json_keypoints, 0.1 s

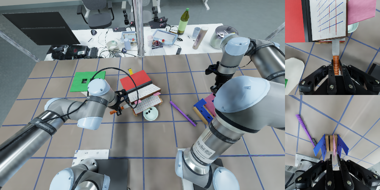R 448 -494 214, -34 -18 -92, 46 -89 1, 21. L 376 148 173, 1 -2 -100, -91 -41 0, 21. Camera 181 -34 810, 42 3 -91, -2 -100 -5
{"right": {"points": [489.4, -472.5, 324.1, 438.7, -476.1, 213.4, 457.5, -512.9, 213.7]}, "left": {"points": [375.1, 150.0, 293.0, 357.6, 139.7, 173.0, 394.5, 156.5, 173.1]}}

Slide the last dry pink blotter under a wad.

{"right": {"points": [491.4, -475.2, 314.1, 440.7, -478.5, 203.4, 459.6, -515.4, 203.6]}, "left": {"points": [375.0, 150.0, 293.2, 366.9, 144.0, 173.2, 385.1, 152.3, 173.2]}}
